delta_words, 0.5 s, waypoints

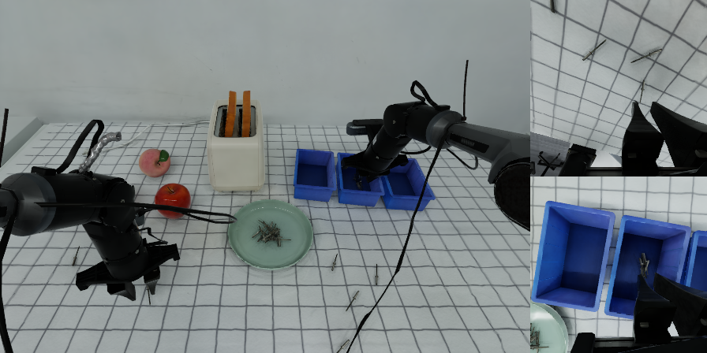R 250 461 516, -2 94 34, 100 -1 9, 19. L -202 472 230, -1 100 -5, 92 3 40, 24. Camera 513, 1 67 74, 100 -2 0

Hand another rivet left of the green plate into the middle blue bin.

R left 19 up 57 near 78 tipnear 4 cw 1 tipleft 12 open 20 L left 13 down 30 away 35 tipaway 1 cw 1 close 1
